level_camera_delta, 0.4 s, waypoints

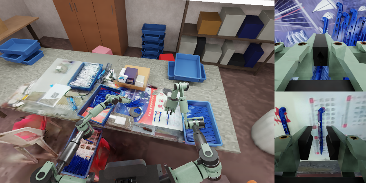R 271 1121 696, -4 99 -10, 96 1 -28, 21. L -108 1156 881, 49 75 46, 68 0 -73, 0. Camera 1181, -2 76 66, 100 3 0

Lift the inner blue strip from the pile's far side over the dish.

R500500500500500500501 L500504500500500500500
